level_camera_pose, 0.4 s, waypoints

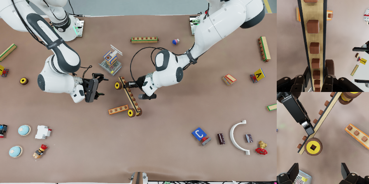R -210 894 367, 61 76 25, -30 51 -81, 86. L -86 921 381, -76 64 10, -64 -72 -28, 31. Camera 1038, -2 94 35, 100 2 0
R448723342561576525470551419086 L478730345424564510436428472031

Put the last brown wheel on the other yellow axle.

R425727349552582522435555447085 L478730346424564510436428473000
